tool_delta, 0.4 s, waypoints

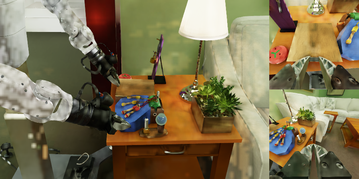R -28 530 696, 78 53 33, 39 0 -92, 7. L -87 616 1180, 58 82 -2, -4 0 -100, 26. Camera 681, 0 49 87, 100 0 0

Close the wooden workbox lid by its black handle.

R500500500 L497499500500499500493
